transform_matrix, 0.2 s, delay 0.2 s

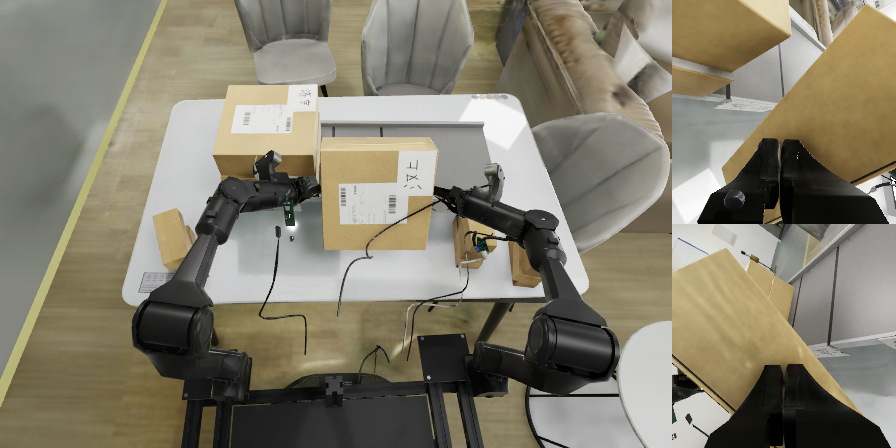R 338 -181 266, 64 71 -31, 19 -53 -83, 0. L 350 96 260, 46 -70 -55, -14 -66 74, 0. Camera -136 49 954, 50 0 -87, -1 -100 -1
right matrix: 0.748 0.193 0.635 0.338 -0.465 -0.530 0.709 -0.181 0.473 -0.826 -0.307 0.266; gripper: 0.000
left matrix: 0.879 -0.139 0.456 0.350 0.260 -0.663 -0.702 0.096 0.400 0.736 -0.546 0.260; gripper: 0.000

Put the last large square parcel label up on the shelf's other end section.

right matrix: 0.731 0.041 0.681 0.381 -0.638 -0.312 0.704 -0.207 0.241 -0.949 -0.202 0.303
left matrix: 0.840 0.109 0.531 0.396 0.504 -0.519 -0.690 0.033 0.201 0.848 -0.491 0.300
